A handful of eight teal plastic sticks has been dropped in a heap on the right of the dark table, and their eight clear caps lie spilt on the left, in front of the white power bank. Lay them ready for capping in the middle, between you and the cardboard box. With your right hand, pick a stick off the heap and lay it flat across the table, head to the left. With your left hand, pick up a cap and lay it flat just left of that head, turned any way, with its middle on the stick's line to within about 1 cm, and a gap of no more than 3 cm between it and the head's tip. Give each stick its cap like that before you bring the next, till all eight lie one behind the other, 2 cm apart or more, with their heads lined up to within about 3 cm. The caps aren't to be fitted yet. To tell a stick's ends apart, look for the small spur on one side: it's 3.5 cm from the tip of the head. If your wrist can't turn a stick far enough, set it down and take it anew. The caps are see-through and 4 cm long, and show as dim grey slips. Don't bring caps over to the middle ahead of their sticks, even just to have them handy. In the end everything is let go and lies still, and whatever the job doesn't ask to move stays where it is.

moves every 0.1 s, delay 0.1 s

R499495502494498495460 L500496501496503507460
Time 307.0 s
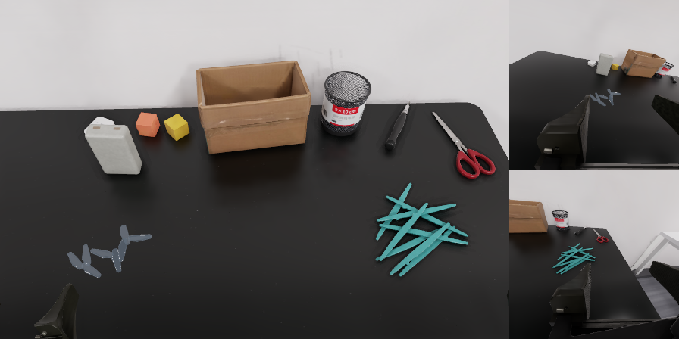C553 R588620290517533593598486487100 L433619291504533594598481503100

R497489503488495491460 L500493502492505514460
R496485506484493487470 L500490504489507519474
R495485508482491486489 L500488505488509522494
R494489510482490486500 L501489507488511522500
R493491512481490487500 L501491508488511521500
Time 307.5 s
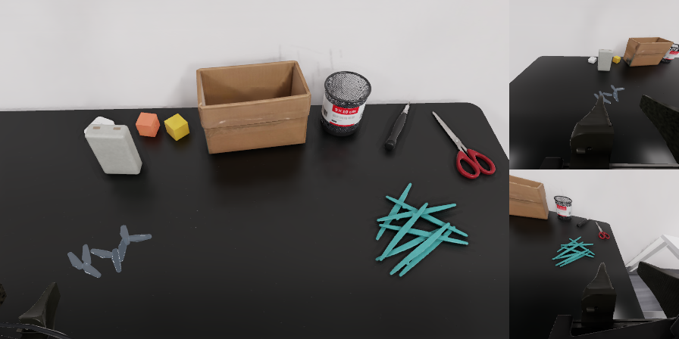C553 R587616292515547587596473498056 L432617292503545589600500497061

R493493514482489487500 L502493510487512521500
R494494515482488487500 L501494511487513521500
R492497516482487488500 L501495512487514520500
R491500517481486489500 L501496513487514519500
R491503518481486490500 L502498513487515518500
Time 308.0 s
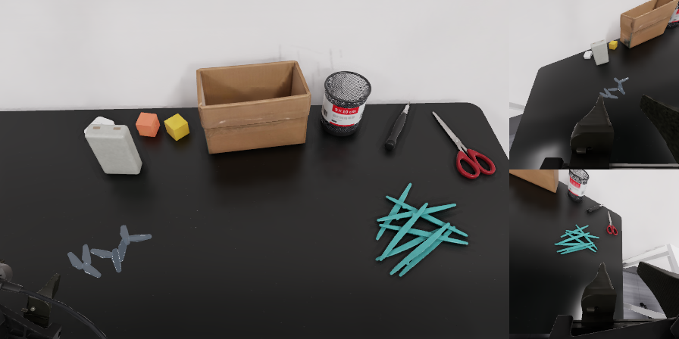C553 R584613297511565575589460521056 L432615295502560580594526478061

R491504519482486490500 L502500514487515517500
R490507519482485491500 L502502515487516516500
R489509519482485491500 L502503515486516515500
R487512519482484492500 L503504516486516515500
R486514518482484493500 L503506516486516514500
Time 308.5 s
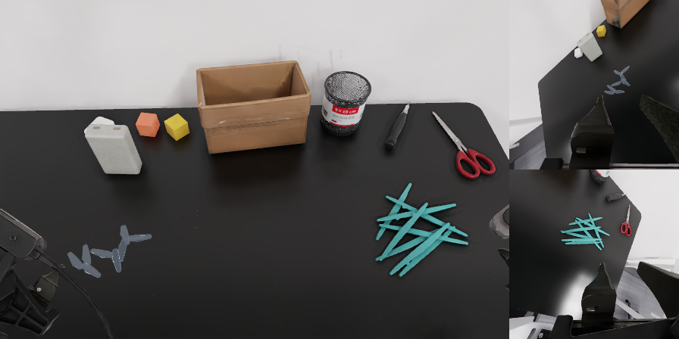C553 R580616305507582556576459551056 L432616301501575566577542451061

R486517518482483494500 L503508516486517513500
R486519517482483494500 L503509516486519514500
R485522516482482495500 L502511516486520513500
R485522515482482496500 L503513516486519511500
R484525514482482497500 L503515515486519510500
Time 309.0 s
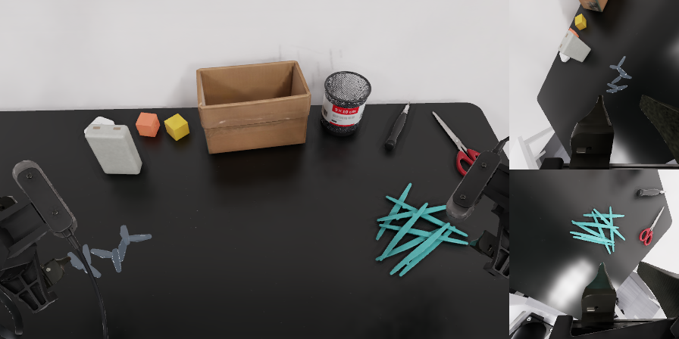C553 R576624313503594535558470576056 L433620307501586550553543427061

R483527512482482497500 L503516515486519510500
R483529510482482498500 L503518514485519509500
R484530509482482499500 L503519514485520508500
R484532507482482500500 L503521513485520507500
R483534505482481501500 L503522512485521506500
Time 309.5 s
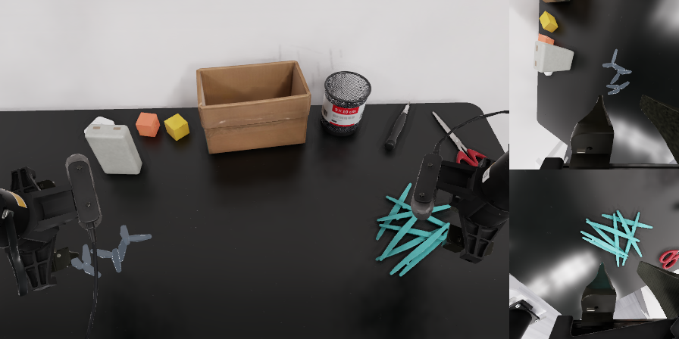C553 R570634318500599515540486591056 L433626312500594534528533410061

R488523501487463499500 L504524510485521505500
R493512499493446498500 L504525509485521505500
R496503498497436498500 L503525507485520504500
R497501498499440498500 L503523505487517503500
R498501497498448499500 L503520503488515502500
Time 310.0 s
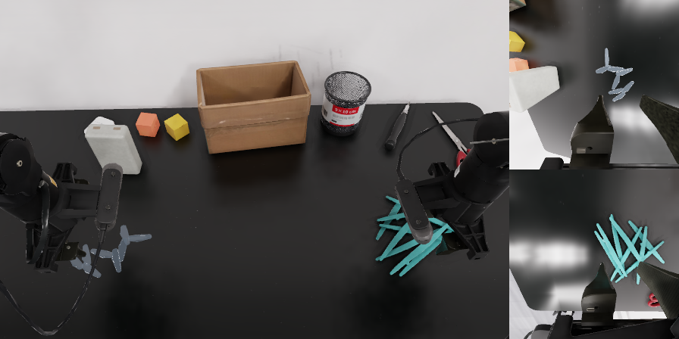C553 R568641320498600502482497598056 L433636317499599516499516401061

R498501497498468499500 L503516502490512501500
R498501497498483499500 L503513501492510500500
R498501498498495500500 L503511500493508500500
R499501498 L503511499494507499500
R499501498 L502510499494506499500
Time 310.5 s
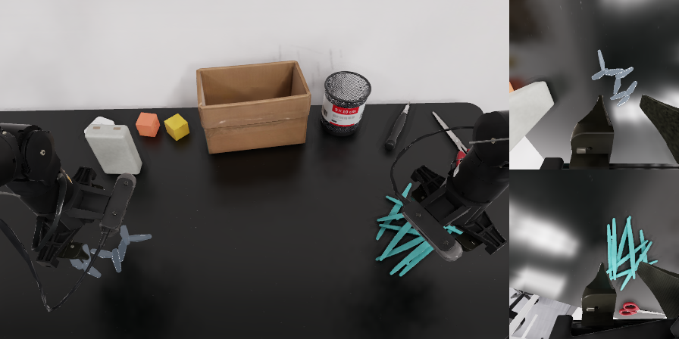C553 R567641320498600502448497586056 L433642318499600506483505402061

R498502497 L502510499494506499500
R498501497 L502508499494505500500
R499501498 L502506499495503500500
L502503498497501499500
L501502498
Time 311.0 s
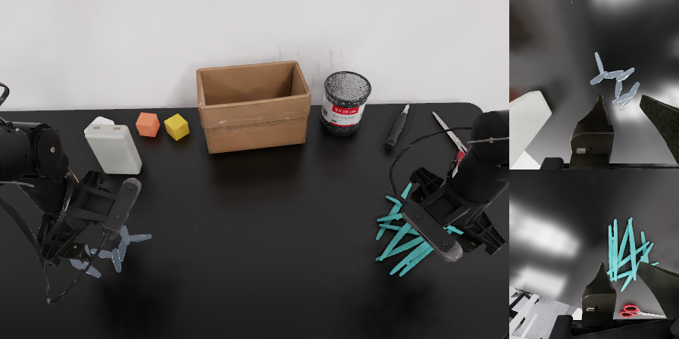C553 R567641320498600500448499585056 L433644319499600502478501403061

L501501498
L501501498
L501501498
L501501498
hold
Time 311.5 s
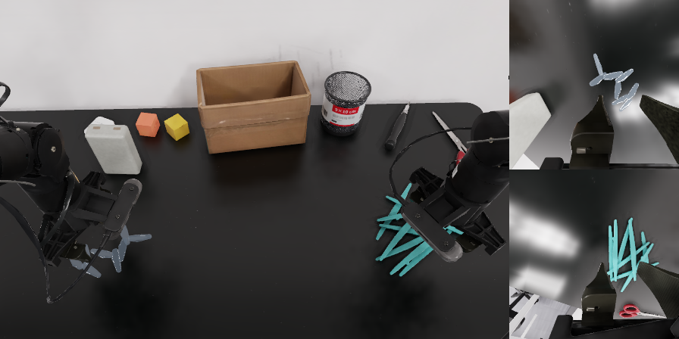C553 R567641320498600500448499585056 L433644318499600500477500403061

hold
hold
R499506502500497500463
R498513504500493500463
R498521504500493500477
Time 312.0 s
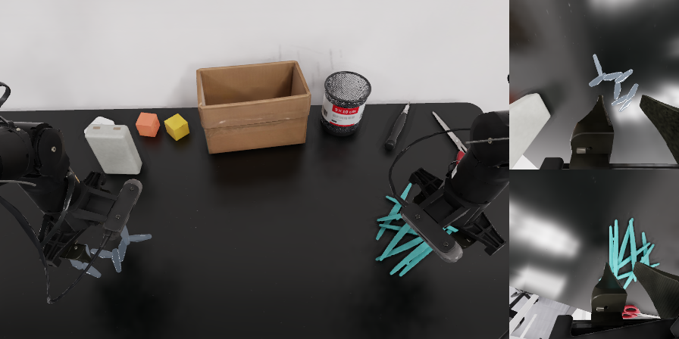C553 R567643319498600498445501584024 L433644318500600500477500403061

R499525505502495500495
R499524504502498500500
R500521501
R500515500
R500510500
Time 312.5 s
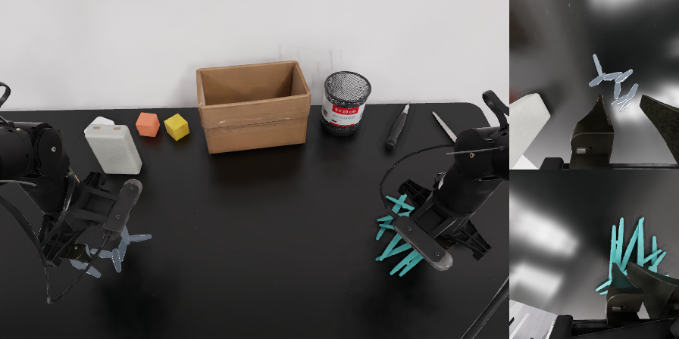C553 R566650321498600499442500581020 L433644318500600500477500403061

R500507500
R501505500
R501504499
R501503499
R501503499
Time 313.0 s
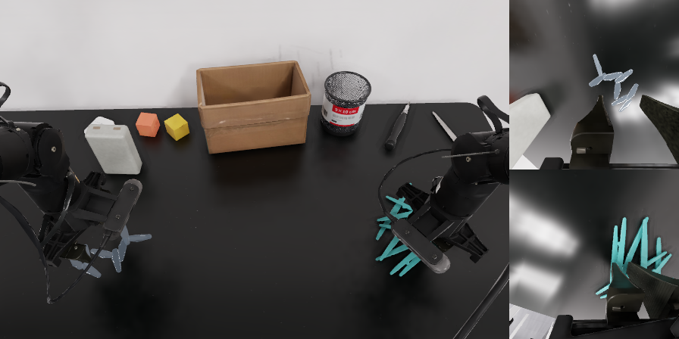C553 R566652321498600499442500581020 L433644318500600500477500403061

R501503499
R501503499501500500488
R501502499501500500488
R500501499500500500494
hold
hold
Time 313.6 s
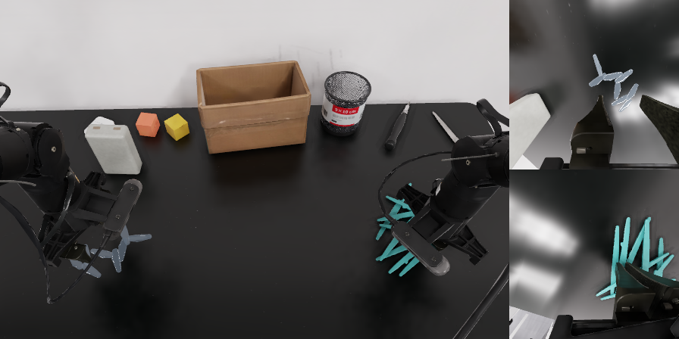C553 R566653321498600499442499581007 L433644318500600500477500403061

hold
R500493500500500500493
R500487500500500500493
R500476500500504500495
R500466500500508500495
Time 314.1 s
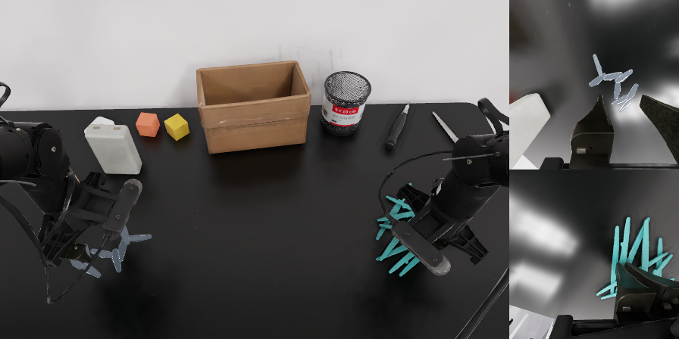C553 R566651320498600499442499581006 L433644318500600500477500403061

R500472501501507500495
R500483501501505500495
R501492501
R501494501
R501494501
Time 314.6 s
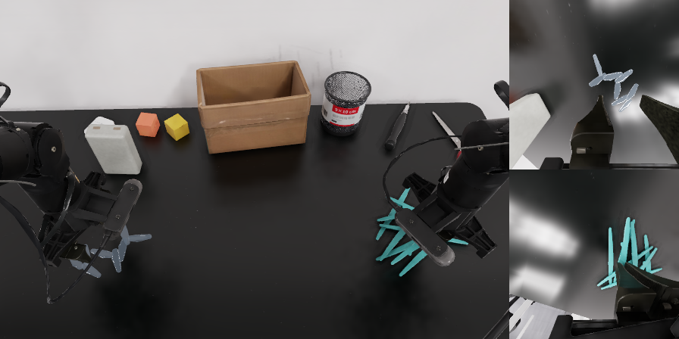C553 R566645320498600500446499584006 L433644318500600500477500403061

R501494501
R501495502
R501497502
R501499501
hold
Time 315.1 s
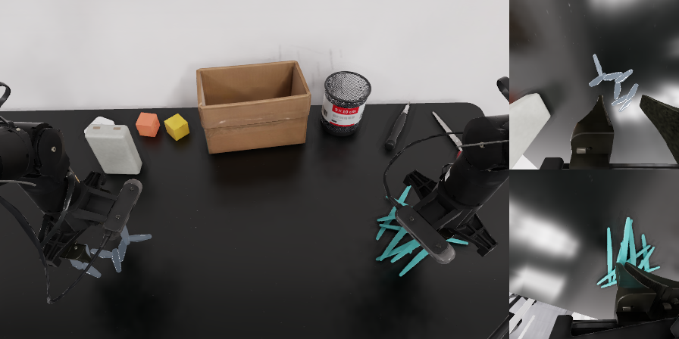C553 R566644320497600500447499585006 L433644318500600500477500403061

hold
R489501493499503500495 L500500500500500500464
R478502486499506501495 L500500500500500500464
R467503479499509501495 L500500501500500500478
R463505474499510501495
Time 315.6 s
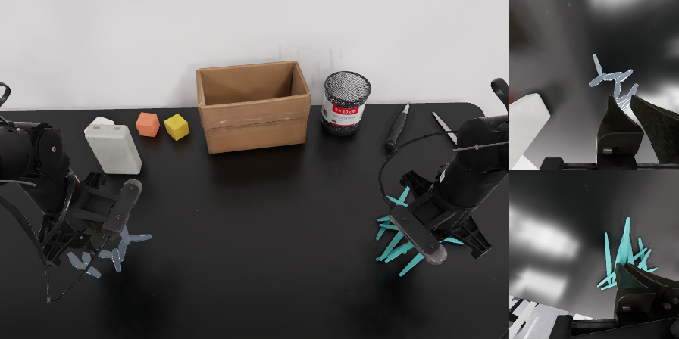C553 R561644318497600500452499588006 L433644318500600500477500403026

R461505474499510502495
R461505476500510502495
R460505477500510502495 L500502499
R460505477500511502495 L501504498
R460505476500511502495 L501506498
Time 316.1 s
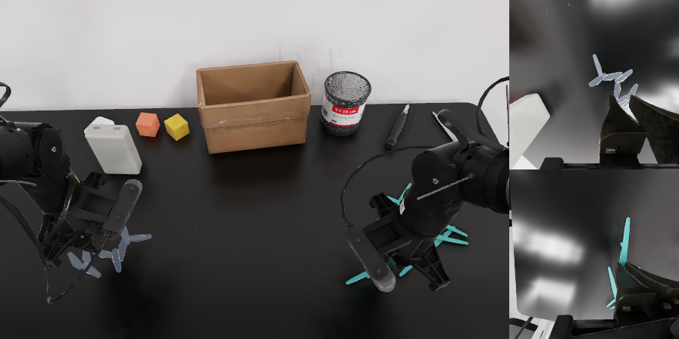C553 R546645308497600498464500593006 L433645318500600500477499403026

R461505475500511502495 L501508499
R461505475500511503495 L500509500
R461504476500511503495 L500510501
R461505476500511502495 L500513501
R460506476500511502495 L500516502
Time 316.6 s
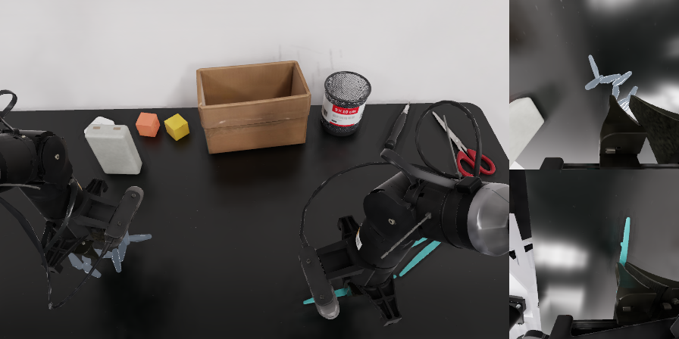C553 R532645299495600499477500597006 L433647316500600498477498403026

R459507477500511502495 L500517502
R459509478500510503495 L500517503
R464514482500510502495 L500513502
R470518486500509502495 L500509502
R480518492500506502495 L500506502
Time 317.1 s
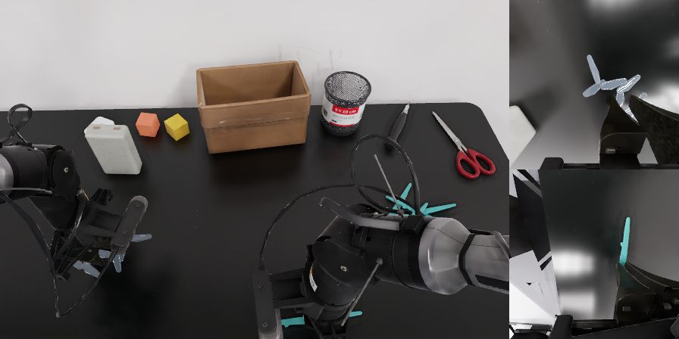C553 R516649289493600498493501600006 L434654316500600498477498403026

R487517496501502502495 L500504502
R492513499 L500503502
R495510499 L500503502
R499508499 L500503502
R501507499 L500503502
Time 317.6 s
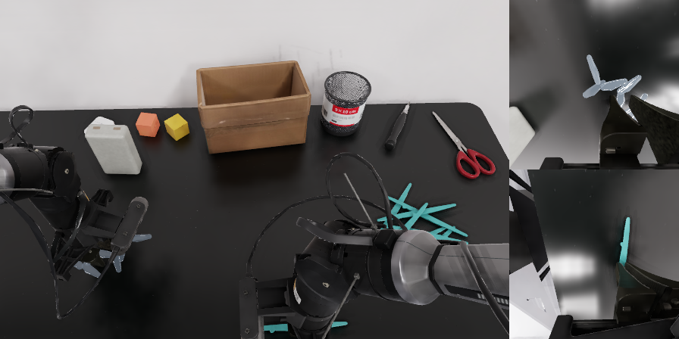C553 R513652289492600500496500600006 L434654316500600498477498403026

R501507499500499500514 L500504502501499501484
R501506498500500500512 L500503502501499501484
R500506498500500500509 L500503500500499500491
R500506498 L500503499
R500506498 L500503498
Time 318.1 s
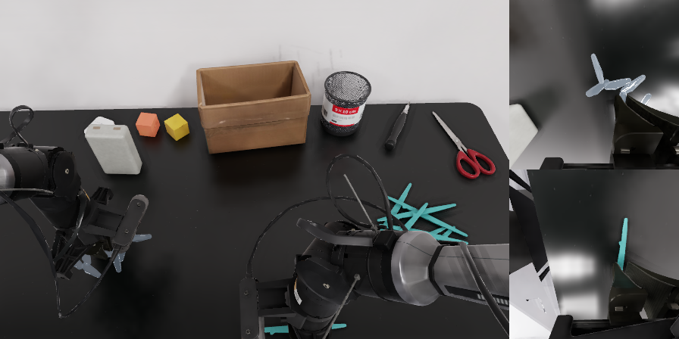C553 R514652288492600500496500600017 L434654317500600500478500402009

R500505499 L500503498
R500503499 L500503498
R501492500500502500500 L500497498499501501492
R502482500499505500500 L500491497499501501492
R510474507499513499500 L500487498499500500494
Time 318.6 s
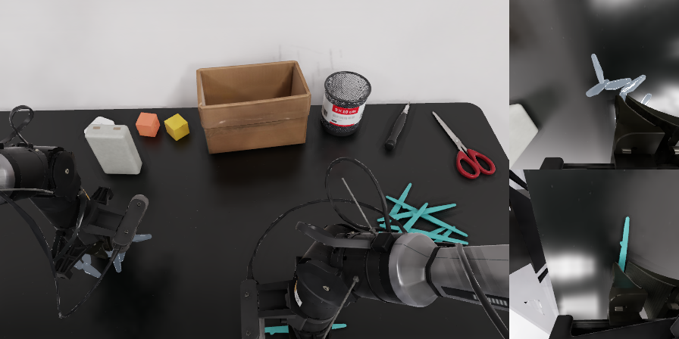C553 R514653288492600500497500600017 L434654318500600500478500402008

R517468514499519499500 L500482498499500500494
R525472522499524499539 L501480501501499500494
R531478527499525499539 L501480504503497500494
R534485529499525499525 L503482504503495500494
R534489530499525500506 L505483503503494500494
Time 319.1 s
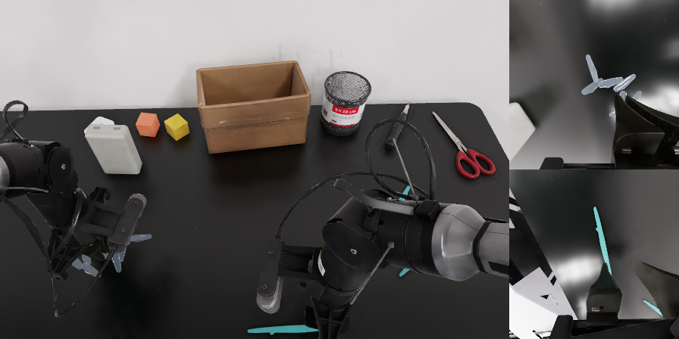C553 R523644296493600500527501596055 L433651315500600497480497402008

R534491529499525500500 L507484502503494500494
R534492529499525500500 L508485501503494500494
R534493528499526499500 L508486500502494500494
R533492528499526499500 L508487499502494500494
R533493529499526499500 L508488498502495500494
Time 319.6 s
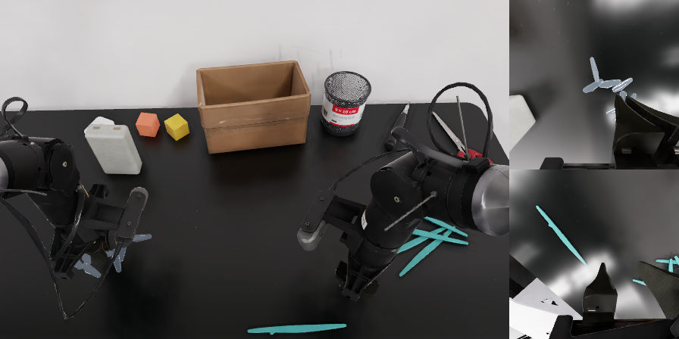C553 R536643306495600502555501583055 L436649315500600498488498401008

R534495529499525499500 L508488498502495500494
R533496527499524499500 L508489497502495500494
R530496524499522499500 L508490497502495500494
R524496519499518499500 L507491497502496500494
R520496516499515499500 L506491498502496500494
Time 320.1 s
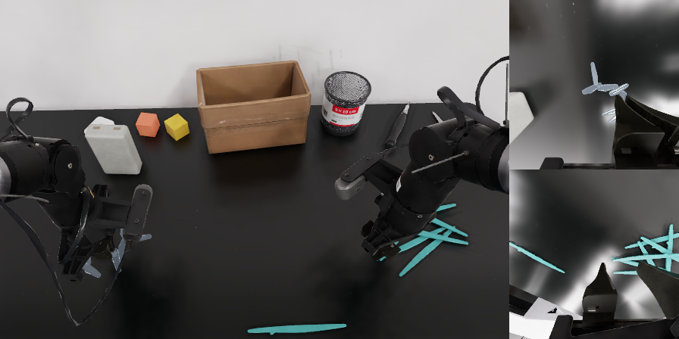C553 R549642318496600503581501559055 L439647313500600498496498400008

R517497513499513499500 L505491498502497500494
R515497512499512499500 L505491499502497500494
R513497510499510499500 L504492499
R511496508499509499500 L504492500
R508496505499506499500 L503492500
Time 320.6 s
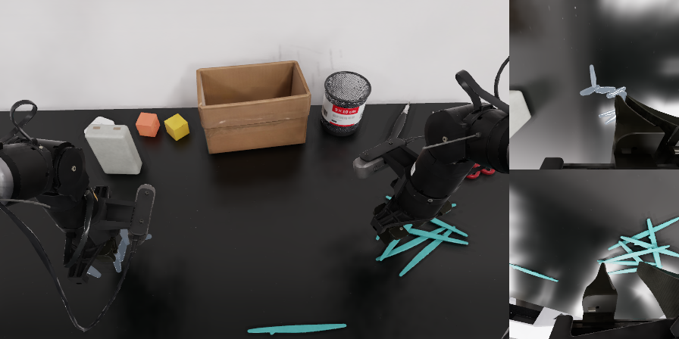C553 R554642322497600503588501547055 L440647313500600498499498400008

R505497503499527500500 L505491499502498500494
R503497501499548500500 L506491498502496500494
R502497501499566501500 L508491497501495500494
R502497501499572501500 L508491496501494500494
R502497501499573501500 L506491498502496500494
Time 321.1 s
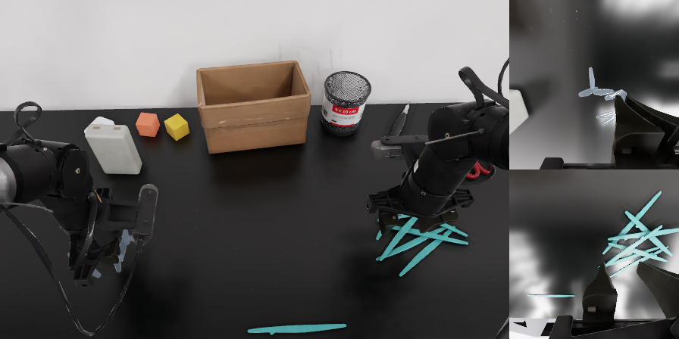C553 R555642323499600503599502485055 L442647311500600498504498400008

R501497501499573501500 L504491499
R501497501499550501500 L502492500
R501497501499526500500 L502492501
R501497500499508499500 L502492501
R501497500 L502492502
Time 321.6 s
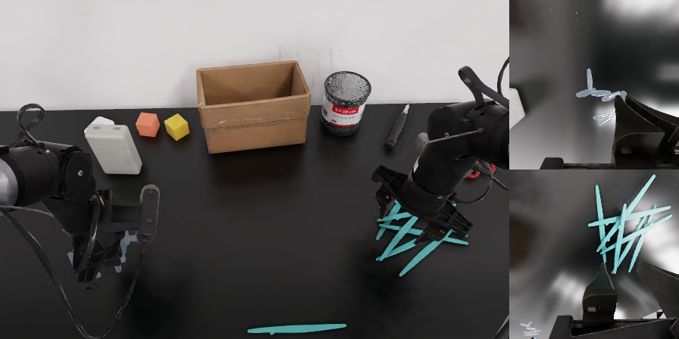C553 R554642323500600503571502429055 L443646311500600498507498400008

R501497500 L501494501
R501497500 L500496501
R500498500 L500498501
hold
hold
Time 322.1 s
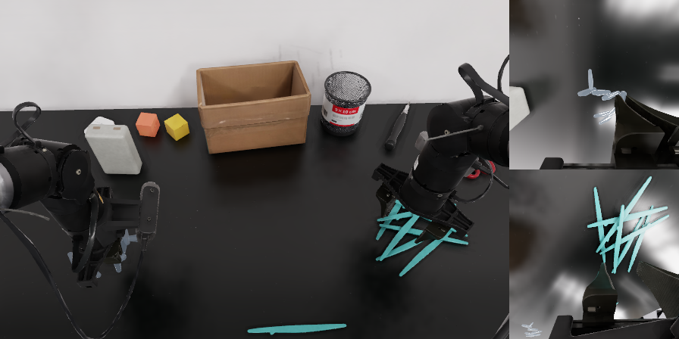C553 R555641324501600502570501429055 L443645311500600499507499400008

hold
hold
R500500500500499500464 L511500495
R500500500500500500464 L522501488
R500500500500500500477 L531502482
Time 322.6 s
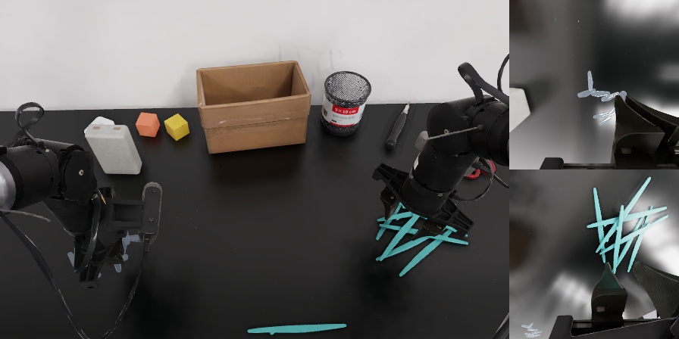C553 R555641324501600502570501429024 L446644310500600500506500400008

R500500500500500500495 L533504479
R501503499499499501500 L534504479
R502506498498499502500 L534504480500500499494
R502508498497499503500 L534504480
R502509498497499504500 L534504481
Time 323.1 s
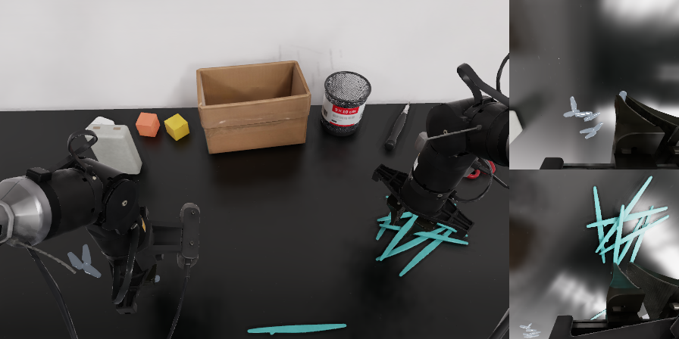C553 R555642323501600501571500429020 L458645301499600498505498400008

R501510498497500504500 L535504481
R501511498497500504500 L535504481
R500515499498500503500 L535505480
R500519499 L535507480
R500520500 L535509482
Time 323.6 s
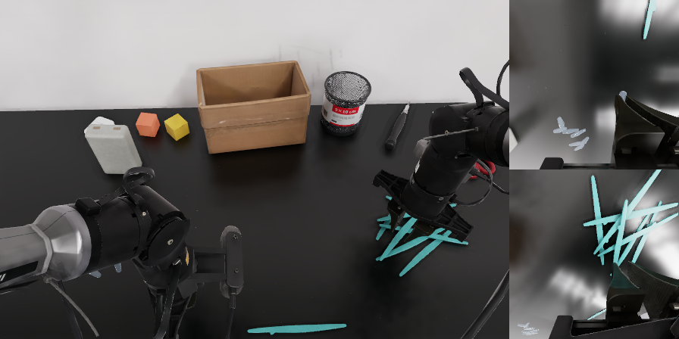C553 R555646322497600496572499430020 L474646292499600499505499400008

R500519500 L536510483500499499494
R500514500 L532514487
R500510500 L527518489
R500506500 L518518494
R500505500 L512517498
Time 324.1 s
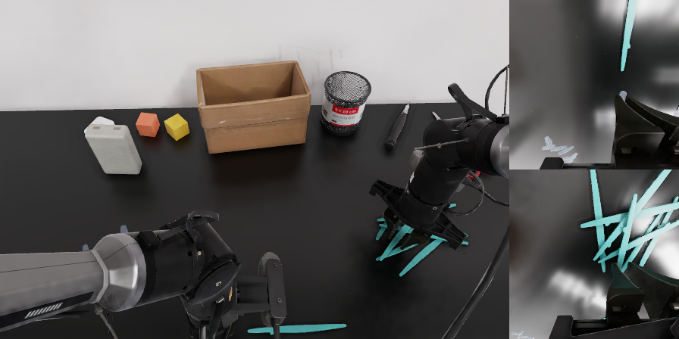C553 R556651322497600496572499430020 L484650285499600498505498400008

R500504500 L506513501
R500503500 L504510501
R500503500 L501507502
R500502500 L498506502
R501502500501501501488 L498506501500500500514
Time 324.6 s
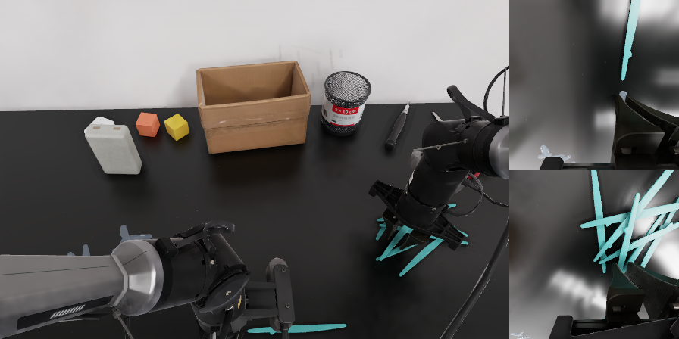C553 R555652322497600496572500430020 L486652285500600499505499400008

R501501500500501501488 L498506501499500500512
R501501500500500500494 L498506501499500500509
L498506501
L498506501
L498506501
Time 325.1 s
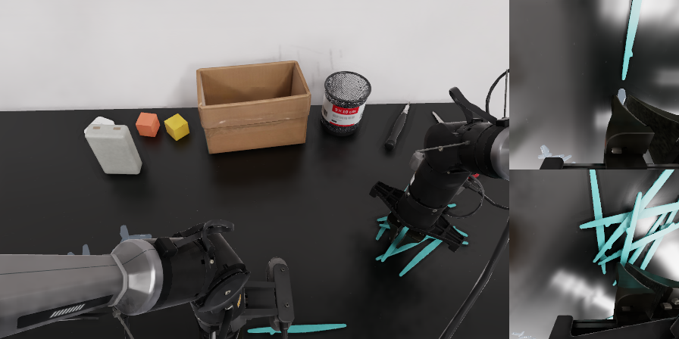C553 R556652322496600496571500430006 L486652286500600499506499400019

R499494500500500500493 L497496501500502500500
R499488500500500500493 L496486501
R499483500500499500495 L486480504500505500500
R499478501501498500495 L477476509500507500500
R498479500501490500495 L468481513500509500540
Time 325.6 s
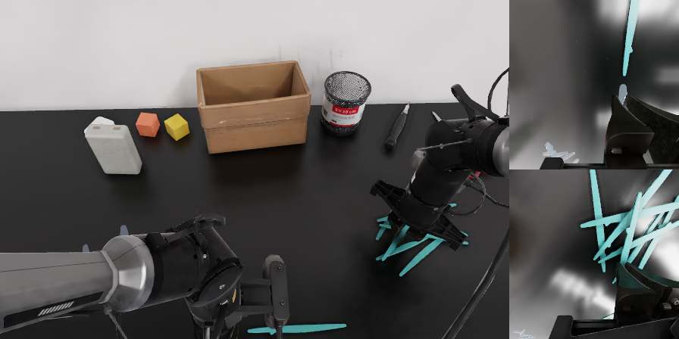C553 R555650322496600496571500430006 L484650287500600500502500400019

R498482499501482500495 L463487513500509501540
R496485498501476499495 L461492512500510501528
R494487497501473499495 L462494512500510501508
R492488496501472499495 L462495512500510501500
R491489496501472499495 L462496513500510501500
